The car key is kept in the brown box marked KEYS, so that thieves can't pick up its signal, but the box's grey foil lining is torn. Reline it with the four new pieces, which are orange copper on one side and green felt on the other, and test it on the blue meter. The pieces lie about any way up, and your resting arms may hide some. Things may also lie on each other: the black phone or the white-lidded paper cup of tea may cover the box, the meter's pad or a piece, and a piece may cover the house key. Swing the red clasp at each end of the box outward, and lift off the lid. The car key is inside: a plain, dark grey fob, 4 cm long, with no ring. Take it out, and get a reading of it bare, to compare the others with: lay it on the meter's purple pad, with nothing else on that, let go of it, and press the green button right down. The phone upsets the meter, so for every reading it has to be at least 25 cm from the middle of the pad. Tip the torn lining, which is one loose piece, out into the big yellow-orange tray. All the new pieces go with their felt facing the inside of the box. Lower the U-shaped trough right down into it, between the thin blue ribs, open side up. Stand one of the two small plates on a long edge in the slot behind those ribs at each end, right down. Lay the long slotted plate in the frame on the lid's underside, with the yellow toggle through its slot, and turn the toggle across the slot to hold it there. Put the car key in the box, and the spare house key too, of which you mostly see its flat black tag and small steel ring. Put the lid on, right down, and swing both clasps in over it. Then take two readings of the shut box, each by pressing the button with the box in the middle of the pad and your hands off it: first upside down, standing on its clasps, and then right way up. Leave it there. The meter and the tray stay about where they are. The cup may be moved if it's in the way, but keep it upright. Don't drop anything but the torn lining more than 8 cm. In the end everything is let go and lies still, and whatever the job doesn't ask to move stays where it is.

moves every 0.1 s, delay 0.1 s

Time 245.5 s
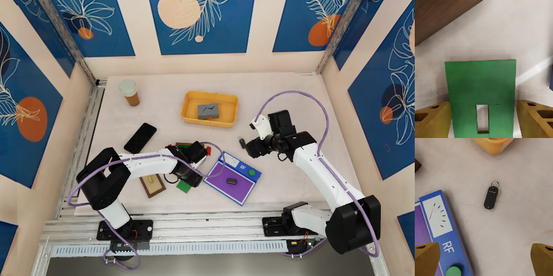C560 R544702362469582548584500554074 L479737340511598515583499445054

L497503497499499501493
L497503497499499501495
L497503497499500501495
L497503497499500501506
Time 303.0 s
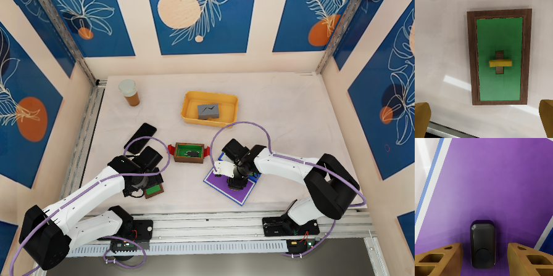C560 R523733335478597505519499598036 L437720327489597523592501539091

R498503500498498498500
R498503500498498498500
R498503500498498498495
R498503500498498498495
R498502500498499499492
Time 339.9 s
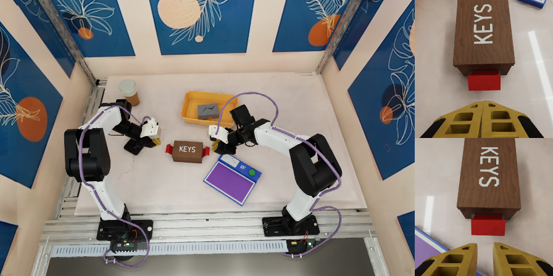C560 R503716364429571504507501600011 L449716369570571494491500400000

R501500500500500499495
R501500500500500499495
hold
hold
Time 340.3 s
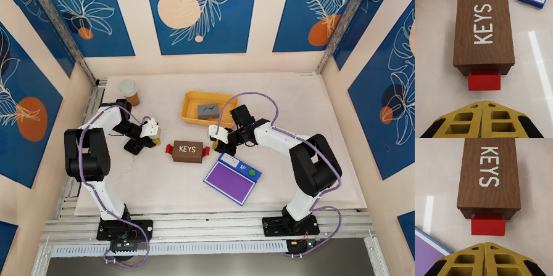C560 R503716364429571504507501600000 L449716369570571494491500400000

hold
R500511505502501501500 L500514506503500501500
R499522510504501502505 L500528512505500501500
R499524511505501502500 L500529513506500501500
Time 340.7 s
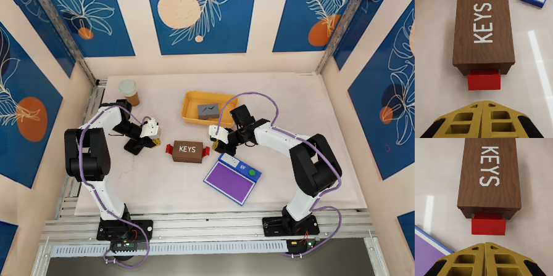C560 R503717364429571505507500600000 L449718369570571494491500400000

R496536506501502500500 L505533508503499500500
R492547502496502498500 L511531502500498500500
R493544499495502497500 L512524501
R489526500496503497500 L517507503
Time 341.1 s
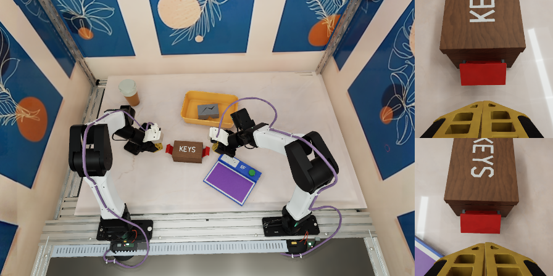C560 R503725365429571506508500600000 L450729368570571491492496400000

R483505501498502499500 L518490507504498500500
R476498502 L521485508505498500500
R472496506 L523484509506498499500
R473500505500501500500 L523484508508499499500
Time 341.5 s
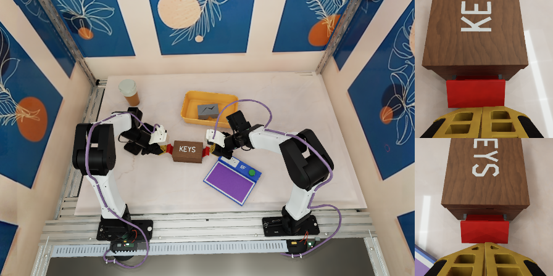C560 R498723365429570506508500600000 L455729367569571489492493401000

R476507502 L523485507508500499500
R483514501497501498500 L516486506508499498500
R489514503497501498500 L510488507507499498500
R492514503498501498500 L508487507507499497500
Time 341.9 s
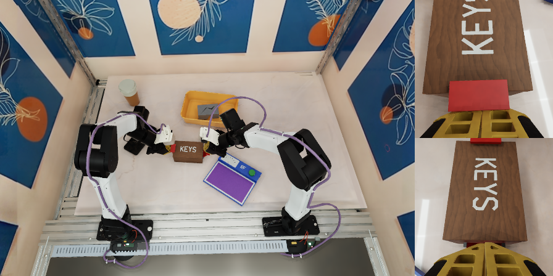C560 R494722365429570506507499600000 L459729367568572489491494401000

R493514502498501498500 L507486507507499497500
R504509501498501498500 L497482508507499497500
R513505500498501498500 L488478509508500497500
R519502499 L482476509507500497500
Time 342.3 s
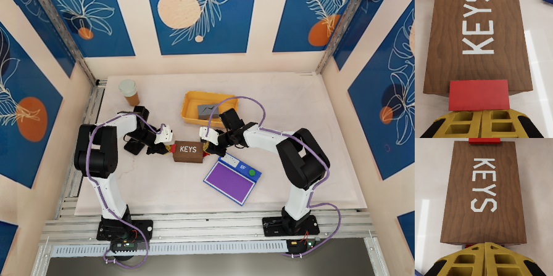C560 R494722366429570506507499600000 L459728367568573491491495400000

R520501496 L482477507506500497500
R523489494 L482469506505501498500
R524478491 L482461503504502498500
R517480490 L487464503504501498500
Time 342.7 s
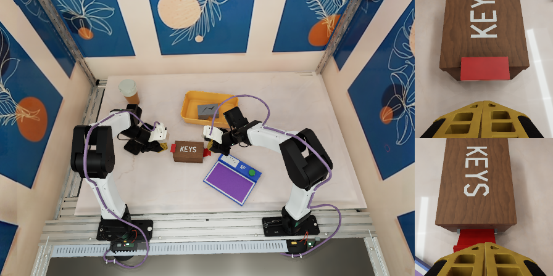C560 R500720367431572507510499600000 L453724369569572492492497400000

R510487490 L492472500504501498500
R503495491498497501500 L497482497502501498500
R501497493498498501500 L499487498
R500497494498498502500 L499487500502501498500
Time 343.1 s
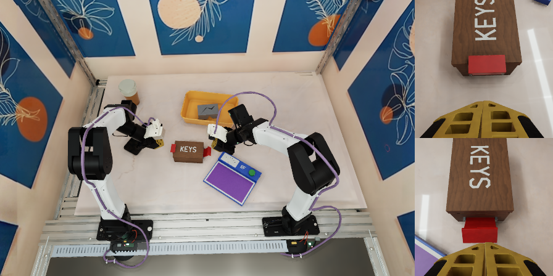C560 R503718366431572507509500600000 L451720369569572493492498400000

R500496495499498502500 L499487502503501498500
R500496496 L499488503503500498500
R500496498 L499490503503500498500
R500497499 L500494501
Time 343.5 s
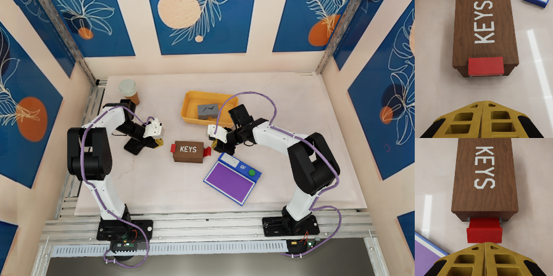C560 R502717365430572505508501600000 L451717369570572494491500400000

hold
hold
hold
hold
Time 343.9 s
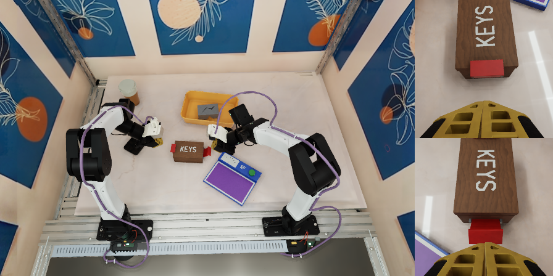C560 R502717365430571505508501600000 L451716369570571494491500400000

R506511500 L506512500
R511520500 L511521499500499501500
R513525499500499500500 L514527498
R506525501 L517527498500498500500
R498522504502498501500 L517522501
R495522504502498501500 L515518503
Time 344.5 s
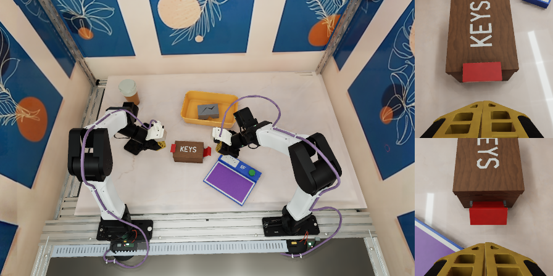C560 R507721364430572504508502600000 L454721368570571494491500400000

R495525503 L513516503
R496525501 L511514502
R495523501 L508512501
R493522501 L506511500
